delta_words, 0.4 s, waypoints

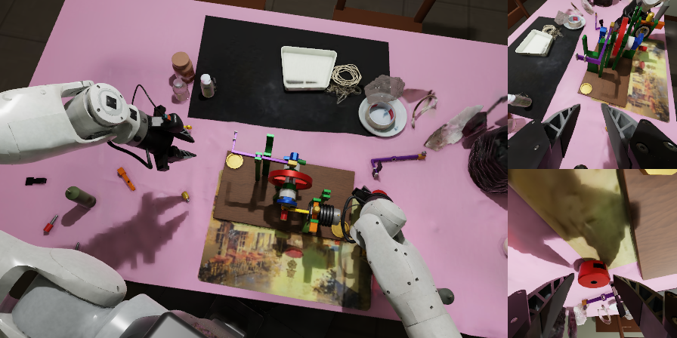R 348 928 231, 35 84 42, -76 -1 65, 61. L -154 755 313, 54 84 7, 12 0 -99, 33. Camera 960, 0 95 33, 100 0 0

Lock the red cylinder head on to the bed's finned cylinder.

R right 2 down 8 away 5 close 1 L right 0 open 1
